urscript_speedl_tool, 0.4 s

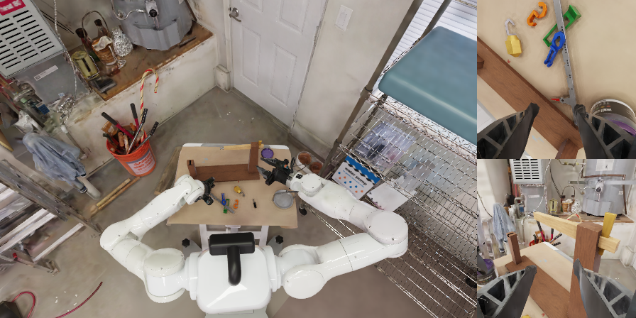R 116 1016 572, -73 31 61, 64 0 77, 39. L -126 1159 502, 19 90 38, -71 40 -58, 44. Camera 1283, 2 86 50, 100 -2 0

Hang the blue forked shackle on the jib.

speedl(in_tool([0.000, 0.000, 0.000, 0.00, 0.00, 0.00]), a=5) # right
rq_move(136) # right
speedl(in_tool([0.056, -0.027, 0.049, -0.25, -0.25, 0.61]), a=5) # left
rq_move(121) # left
